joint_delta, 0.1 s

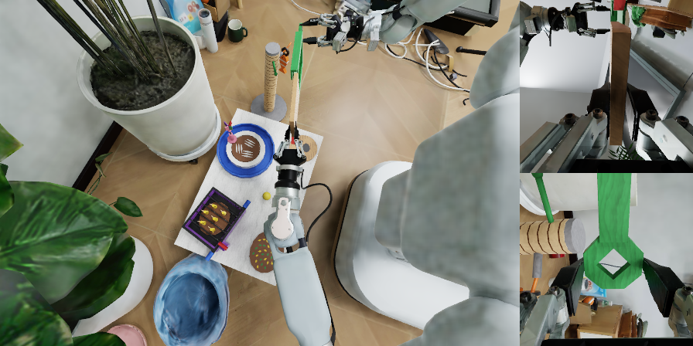R joints -68 -21 -27 103 2 15 55, 442 -507 485, 96 20 -20, 22 -6 97, 54. L joints 34 -45 30 -112 124 2 -21, 369 -137 511, 21 -97 7, 96 20 -20, 12. Camera 357 189 1068, 10 -27 -96, -94 -33 0

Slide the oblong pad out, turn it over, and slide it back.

R500500500500500500500459 L494485504509504495505488
